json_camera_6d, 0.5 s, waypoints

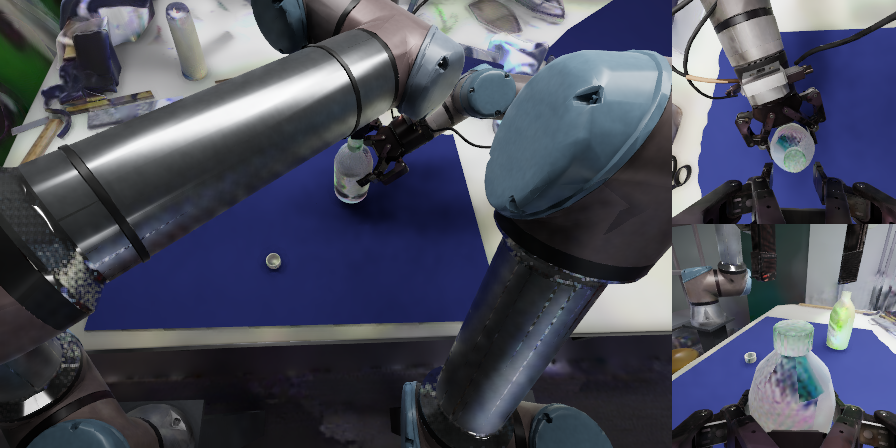R 33 -119 763, -83 49 25, -36 -83 42, 79. L 37 -182 650, -2 45 89, 2 89 -45, 46. Camera 745, 2 -45 -89
{"right": {"position": [0.033, -0.119, 0.763], "rotation": [-0.416, -0.256, -0.873, -0.364, -0.832, 0.418], "gripper": 0.079}, "left": {"position": [0.037, -0.182, 0.650], "rotation": [1.000, -0.007, 0.030, 0.020, 0.894, -0.449], "gripper": 0.046}}

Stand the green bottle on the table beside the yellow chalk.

{"right": {"position": [0.034, -0.127, 0.754], "rotation": [-0.417, -0.248, -0.874, -0.363, -0.836, 0.411], "gripper": 0.050}, "left": {"position": [0.038, -0.187, 0.638], "rotation": [0.999, -0.015, 0.030, 0.027, 0.894, -0.448], "gripper": 0.046}}
